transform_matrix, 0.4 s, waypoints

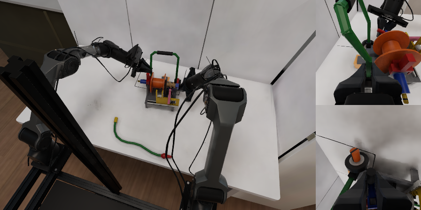R 460 -138 74, 26 47 -84, -93 -10 -35, 15. L 486 38 125, 12 -87 -48, -99 -13 -1, 10. Camera -159 -195 799, 55 16 -82, 29 -96 0
right matrix: 0.248 -0.932 0.264 0.460 -0.876 -0.099 0.472 -0.138 -0.414 -0.348 -0.841 0.074; gripper: 0.015
left matrix: 0.056 -0.991 0.119 0.486 -0.476 -0.131 -0.869 0.038 0.877 -0.008 -0.480 0.125; gripper: 0.010

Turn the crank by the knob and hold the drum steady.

right matrix: 0.266 -0.933 0.241 0.452 -0.874 -0.129 0.468 -0.137 -0.406 -0.335 -0.850 0.069; gripper: 0.000
left matrix: 0.051 -0.993 0.111 0.484 -0.480 -0.122 -0.869 0.036 0.876 -0.009 -0.483 0.122; gripper: 0.000
